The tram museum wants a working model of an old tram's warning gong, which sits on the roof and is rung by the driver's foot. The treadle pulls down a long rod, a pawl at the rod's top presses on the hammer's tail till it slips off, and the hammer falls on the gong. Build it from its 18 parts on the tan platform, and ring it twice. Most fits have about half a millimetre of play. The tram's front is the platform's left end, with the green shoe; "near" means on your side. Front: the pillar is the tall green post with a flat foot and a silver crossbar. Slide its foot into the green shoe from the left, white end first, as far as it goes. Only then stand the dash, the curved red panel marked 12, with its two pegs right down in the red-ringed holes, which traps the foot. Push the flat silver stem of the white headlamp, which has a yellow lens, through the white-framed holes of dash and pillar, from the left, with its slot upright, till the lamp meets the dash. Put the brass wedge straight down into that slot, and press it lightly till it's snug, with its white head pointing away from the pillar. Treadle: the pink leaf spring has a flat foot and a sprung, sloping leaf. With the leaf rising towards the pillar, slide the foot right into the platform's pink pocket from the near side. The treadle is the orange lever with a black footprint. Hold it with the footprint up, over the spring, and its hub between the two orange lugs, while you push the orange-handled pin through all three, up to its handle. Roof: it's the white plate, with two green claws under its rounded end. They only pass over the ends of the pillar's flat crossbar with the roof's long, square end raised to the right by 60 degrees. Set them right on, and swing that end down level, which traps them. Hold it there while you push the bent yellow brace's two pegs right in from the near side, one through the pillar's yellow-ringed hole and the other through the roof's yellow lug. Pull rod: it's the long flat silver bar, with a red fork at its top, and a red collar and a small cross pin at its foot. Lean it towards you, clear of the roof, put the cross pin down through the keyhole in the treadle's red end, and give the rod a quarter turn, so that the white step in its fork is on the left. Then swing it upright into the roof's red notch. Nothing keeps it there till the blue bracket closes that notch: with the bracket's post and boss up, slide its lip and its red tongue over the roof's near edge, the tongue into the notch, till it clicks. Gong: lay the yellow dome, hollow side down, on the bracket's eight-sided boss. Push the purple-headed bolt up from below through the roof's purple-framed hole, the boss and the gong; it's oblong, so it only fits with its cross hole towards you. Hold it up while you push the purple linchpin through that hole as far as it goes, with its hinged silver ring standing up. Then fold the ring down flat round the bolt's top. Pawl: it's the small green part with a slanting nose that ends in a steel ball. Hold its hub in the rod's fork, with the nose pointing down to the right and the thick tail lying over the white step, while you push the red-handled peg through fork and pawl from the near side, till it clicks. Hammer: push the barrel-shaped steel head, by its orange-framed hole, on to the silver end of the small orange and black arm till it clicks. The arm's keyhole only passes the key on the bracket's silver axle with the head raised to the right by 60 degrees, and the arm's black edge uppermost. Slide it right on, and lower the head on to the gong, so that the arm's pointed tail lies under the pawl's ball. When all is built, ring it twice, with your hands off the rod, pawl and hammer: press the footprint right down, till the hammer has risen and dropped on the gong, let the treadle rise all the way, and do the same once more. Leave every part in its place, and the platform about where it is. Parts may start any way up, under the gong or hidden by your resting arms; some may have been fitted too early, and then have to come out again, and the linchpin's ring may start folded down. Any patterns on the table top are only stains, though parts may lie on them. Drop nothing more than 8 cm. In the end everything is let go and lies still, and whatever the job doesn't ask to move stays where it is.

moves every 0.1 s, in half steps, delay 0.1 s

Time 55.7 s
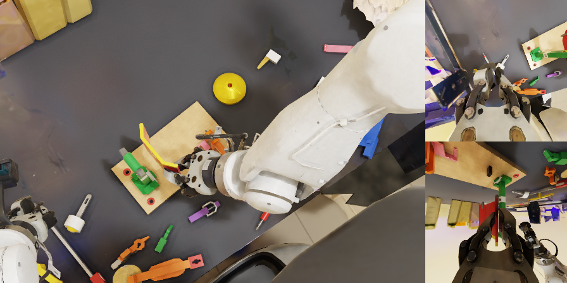C575 R478722293432571519473500404006e554608301 L423708275487587548597501525000e418626171

R460542467
R474526478
R479520484
R476520485
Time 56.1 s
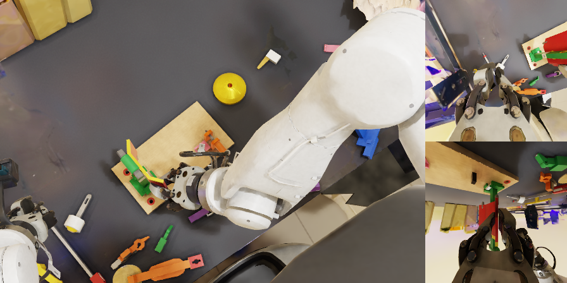C575 R472728288432571519473500404006e548615299 L423708275487587548597501525000e418626171

R479520482
R484516485
R486512489
R487510490
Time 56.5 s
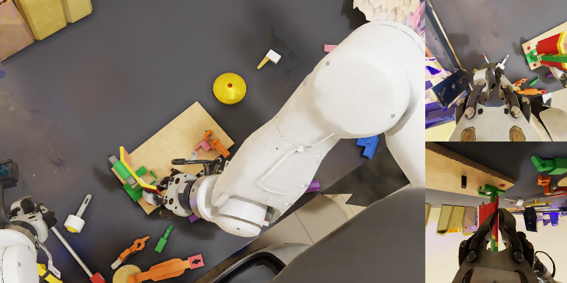C575 R469732286432571519473499404006e545619298 L423708275487587548597501525000e418626171

R490510490
R492510491
R489510492
R490508493
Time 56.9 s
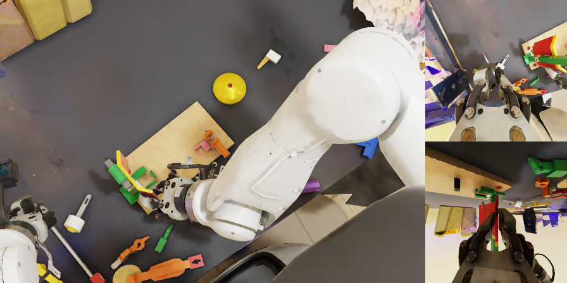C575 R467734284432571519473499404006e543621297 L423708275487587548597501525000e418626171

R494504495
Re504508505
Re505508506
hold
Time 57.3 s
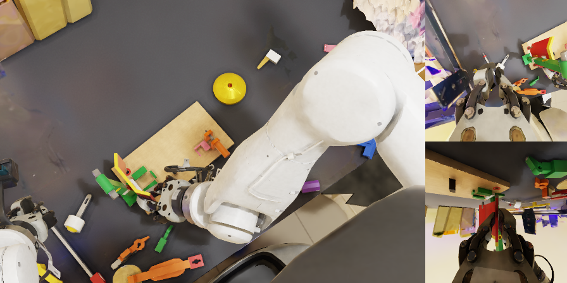C575 R466734284432571519473499404006e543622297 L423708275487587548597501525000e418626171

hold
hold
hold
hold
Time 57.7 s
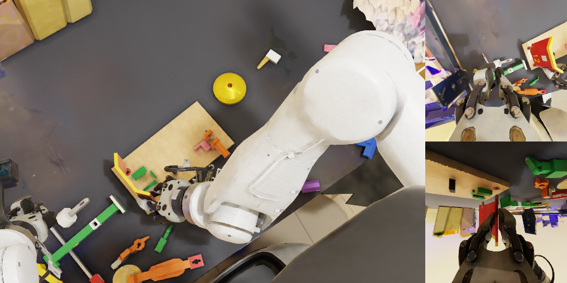C575 R466734284432571519473499404006e543623298 L423708275487587548597501525000e418626171

hold
hold
hold
hold
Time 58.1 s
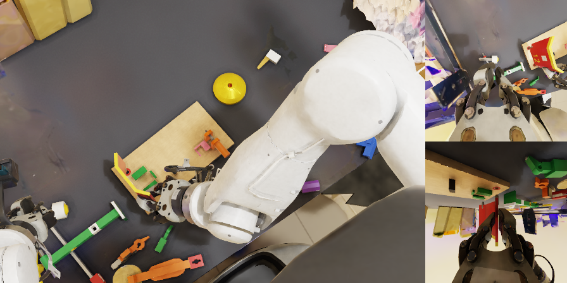C575 R466734284432571519473499404006e543623298 L423708275487587548597501525000e418626171

hold
R500506500
R503512500502502501495
R503512500
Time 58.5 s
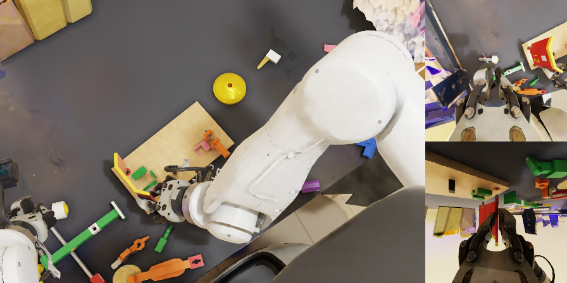C575 R466735284431570520472500404006e543624298 L423708275487587548597501525000e418626171

R504514498
R500514500
R501512498
R500512497
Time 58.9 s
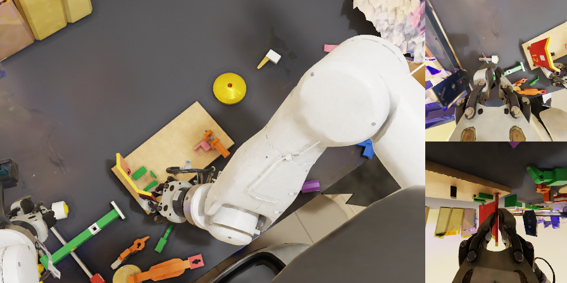C575 R466737284432570520472500404006e542626298 L423708275487587548597501525000e418626171

R500514497
R501510498e505516506
R500510500e505516506
R500512500
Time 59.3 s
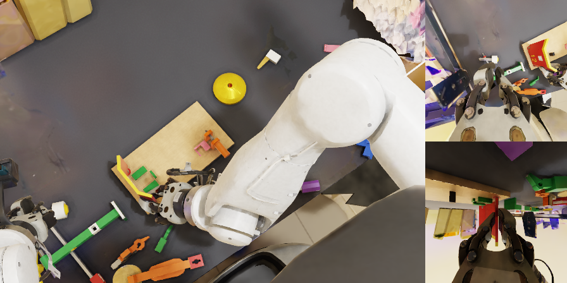C575 R466739284431570520472500404006e542628298 L423708275487587548597501525000e418626171

R500510500
R500506500
R500500500
hold
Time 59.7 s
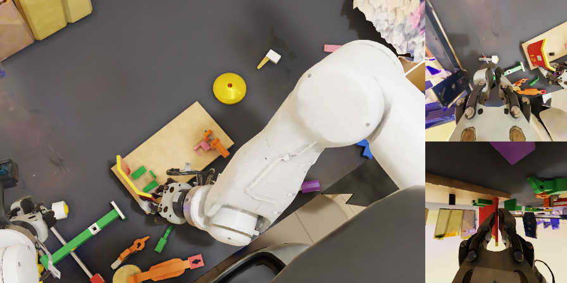C575 R466740284431570520472500404006e543630299 L423708275487587548597501525000e418626171

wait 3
R500500500500500500514
R500500500500500500512
R500500500500500500509
hold
hold
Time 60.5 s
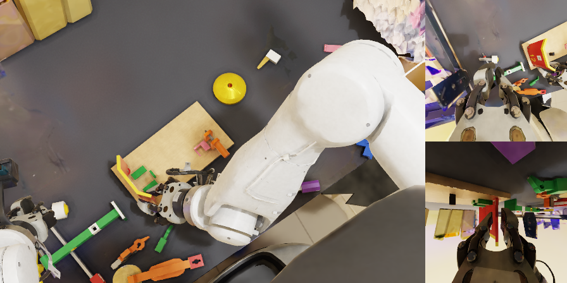C575 R466740284431570520472500404017e543628299 L423708275487587548597501525000e418626171

hold
R515484496
R532470491
R537460490
R537458490
R521474496
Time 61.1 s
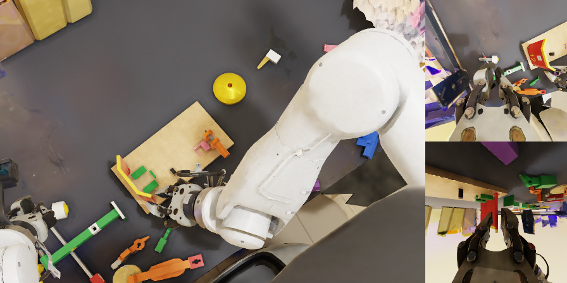C575 R473734282431570520472500404017e546624300 L423708275487587548597501525000e418626171

R504490501
hold
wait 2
R518490516492514507500 L502510491493516502535
R536484529483526512500 L502522484485530504535
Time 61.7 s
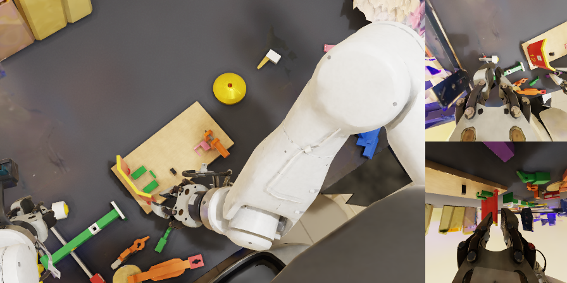C575 R474731283430569521469497405017e550623303 L423709275489587547598502520008e418626171

R550486533477530510500 L500528480482532504526
R547486530477530510500 L500528483484532505508
R546484532479530512500 L502528481484534505500
R547484530478530513500 L502528481484534505500
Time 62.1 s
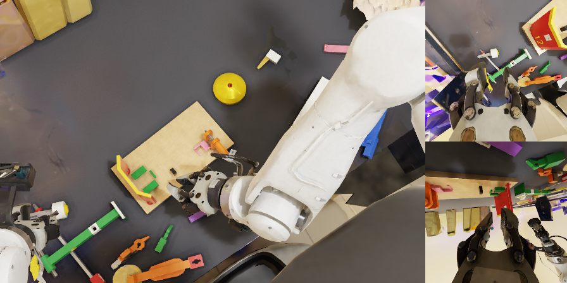C575 R484728290430566526450480416017e562625310 L424715270497592538600506494034e418625174

R549484532476532512500 L500528483484534505500
R548484533477532510500 L500528483484534505500
R546484532479530512500 L502528481484534505500
R546482532479530514500 L502528481484534505500e499510522
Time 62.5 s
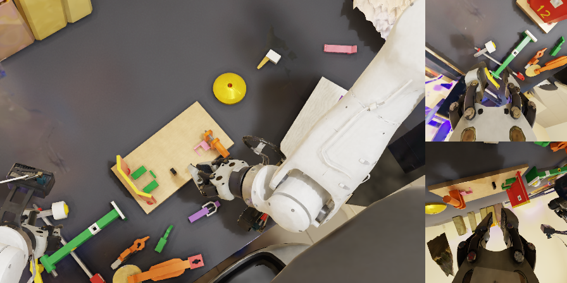C575 R493724297430565531436463433017e576626315 L424720266501596527595507469034e418625178

R546482535479532512500 L502528481484534505500e500512523
R548484536479532512500 L503528482484532505500
R544480535479530514500 L503528482482534504500
R546484535479530512500 L503532480482534504500
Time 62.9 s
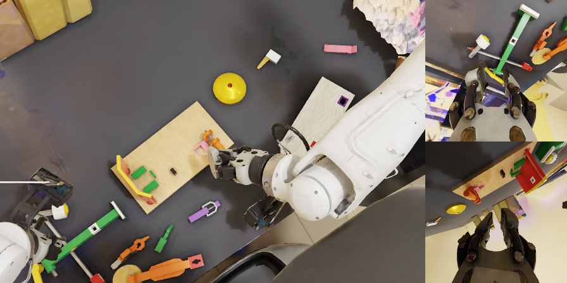C575 R503721304432563537428448455017e591628316 L425726262503599515584505445034e418626183

R545484534479532512500 L500530480482534507500
R542484531479532512500 L503530480484534505500
R537484530479530512500 L504530481482534504500
R534482531479530514500 L503530480482534504500
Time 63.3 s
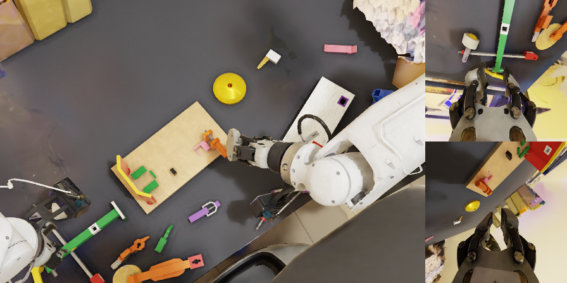C575 R511718310436564542425437481017e604628315 L424731258501600502567501426034e419627189

R531484528479532514500 L503518490490520503500e502512517
R531488526479532512500 L502508497e500510503
R526488525480530513500
R525488524480530513500
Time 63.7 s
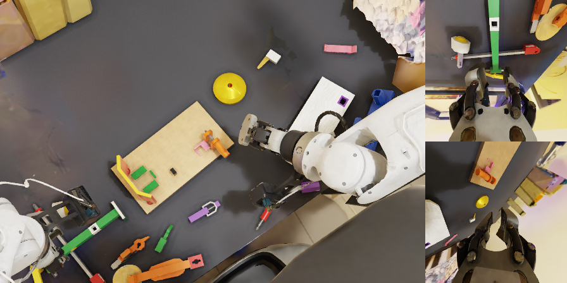C575 R518716315439565546430429508017e615630312 L425734257500600498561498421034e419628192

R525488524480530513500
R522486524479530514500
R525488524479532514500
R525488524480532513500
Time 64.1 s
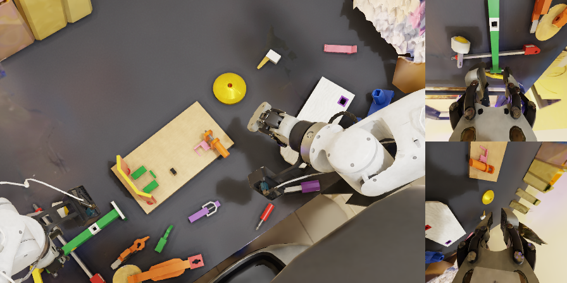C575 R523714319444567549441426534017e623632309 L425734257500600498561498421034e419629192

R523490522480530513500
R522488524480530513500
R520488523480530513500
R519488524480530513500
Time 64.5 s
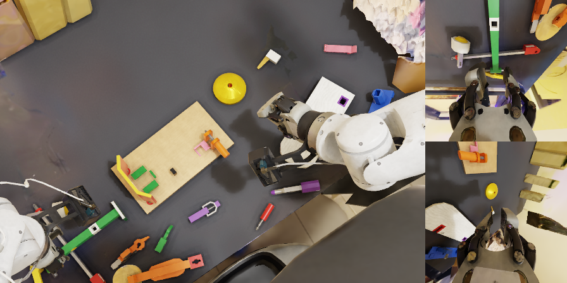C575 R528712324449570550458429556017e629633306 L425734257500600498561498420034e419629192

R519490522480530513500
R518490523480532513500
R516492522480532513500
R516492522480530513500
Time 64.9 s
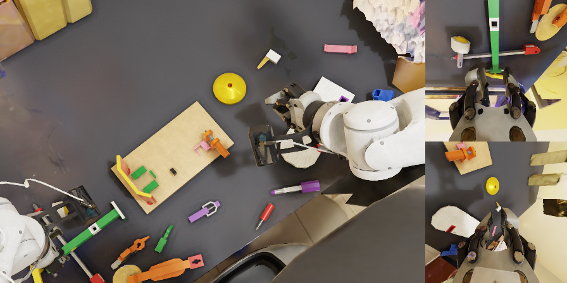C575 R531711327454573550479436574017e632634303 L425734257500600498561498420034e419628192

R514492521480530513500
R512492521482530514500 Le501490506
R508494519480530513500 Le501490506
R510496517480532513500
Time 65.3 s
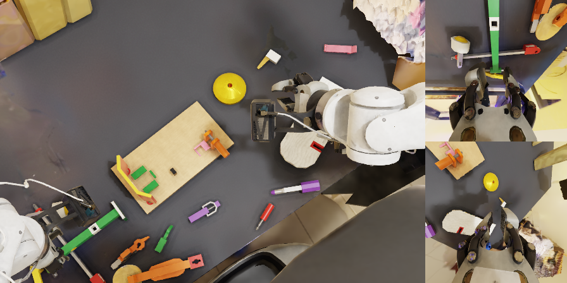C575 R534710330458577548501448585017e634634302 L425734257500600498561498420034e419628192

R508496516480530513500
R508500513480530513500
R506498515480532513500
R505500514479530512500
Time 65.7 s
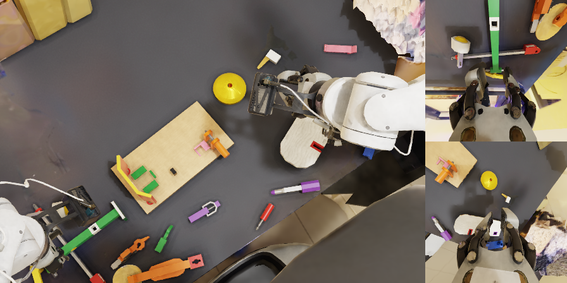C575 R535710332461580546526462589017e635634302 L425734257500600498561498420034e419628192

R502500514480528510500
R505500514482530511500
R503498512480530513500
R505500514480530513500
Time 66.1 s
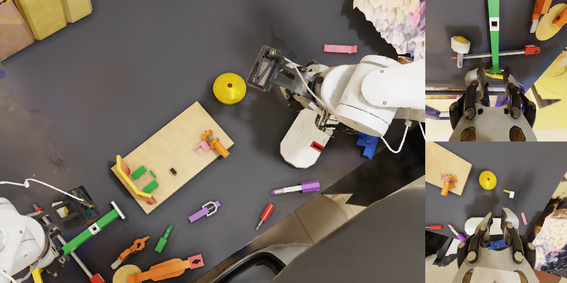C575 R536710334464584541547479585017e634634302 L425734257500600498561498420034e419627192

R505500516480530513500
R506500512479530512500
R505500514479532512500
R505500514480532513500
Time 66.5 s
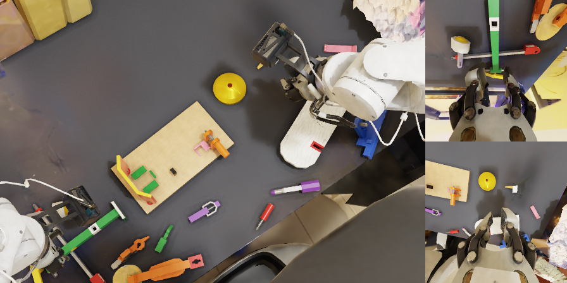C575 R536709337464586536567497574017e634635302 L425734257500600498561498420034e419627192

R503502510490518507500
R504502505
hold
hold
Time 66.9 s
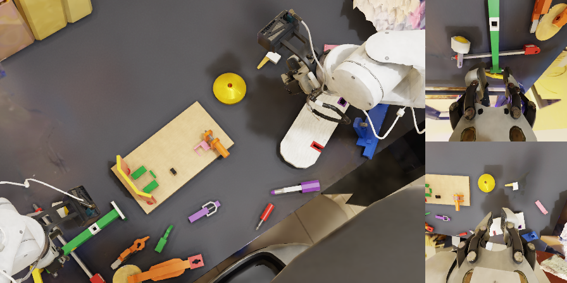C575 R537709338464587535572502569017e635635302 L425734257500600498561498420034e419627193

hold
L500506500500500500494
L501512498500500500494
L500516497
L500516497
L498516499
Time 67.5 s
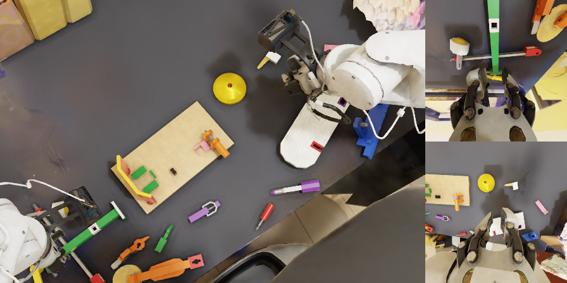C575 R537709338464587535572502569017e635635302 L425736257500600498561498421029e420628193

L500518497
L498512496
L498512496
L498514499
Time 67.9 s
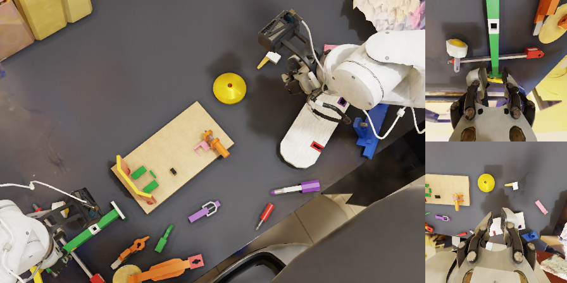C575 R537709338464587535572502569017e635635302 L425738257500600498561498421029e420630194

L500516497
L500516497
L500516497
L500516497
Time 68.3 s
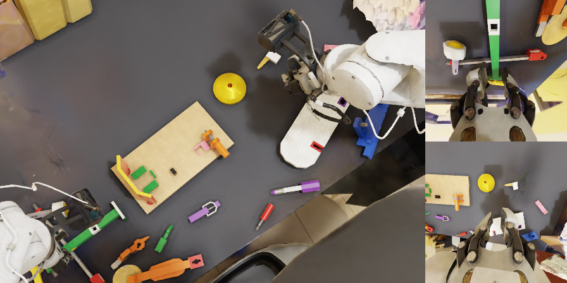C575 R537709338464587535572502569017e635635302 L425741257500600498561498421029e420631195

L498518499
L498518499
L500518497
L500510497
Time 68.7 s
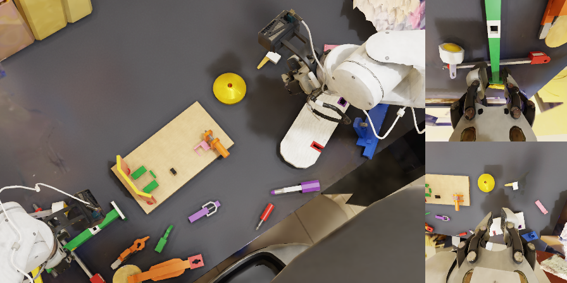C575 R537709338464587535572502569017e635635302 L425744257500600498561498421029e420632196

L500504497
hold
hold
hold
L498502499498500499471
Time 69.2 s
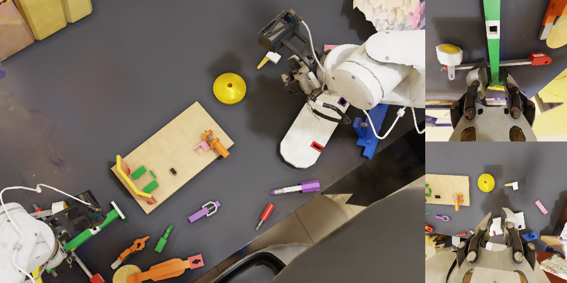C575 R537709338464587535572502569017e635635302 L425745257500600498561498421029e420633196

L498502499498500499471
L500500500500498500483
L500500500500498500484
L501500498500500500484
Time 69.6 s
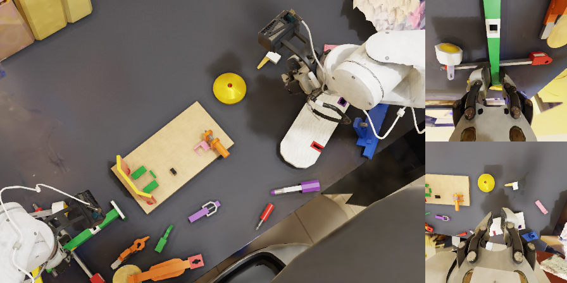C575 R537709338464587535572502569017e635635302 L425745257500600497561498421016e420633196

hold
L501478498
L501454498
L496440505
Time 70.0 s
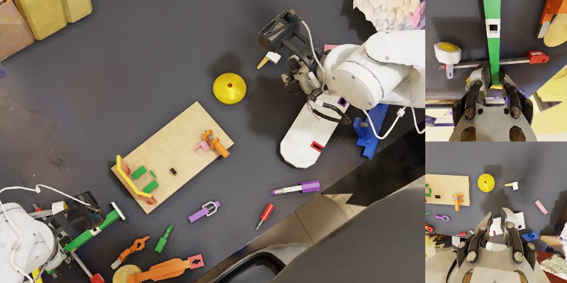C575 R537709338464587535572502569017e635635302 L425741256501600496561497421016e420631195

L498440506
L500462507
L500484507
L500496503
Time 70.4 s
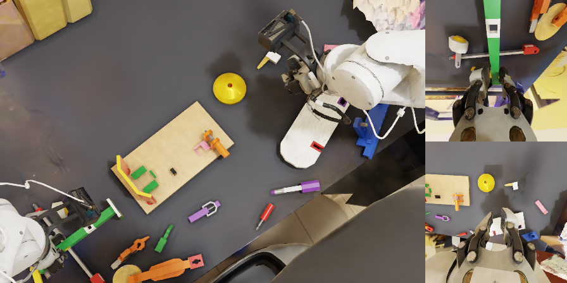C575 R537709338464587535572502569017e635635302 L425734256500600497561497421016e419627192

hold
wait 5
R488496493498504509512 L492474514500492500490
R478494486497510518512 L486448529502484501490
R474494481494512521508 L480434543503482502490
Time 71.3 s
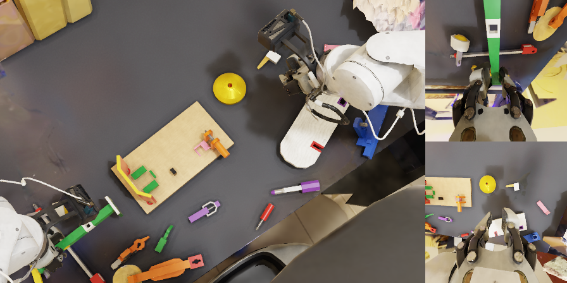C575 R534708337460585535574507566028e635636301 L424729258501600497566497425016e420626193

R487498488496508512500 L487460528502488501490
R484498488496508515500 L500466533502488501490
R473494482495512524500 L516460539501482498490
R477496480496512519500 L515458544503484500490
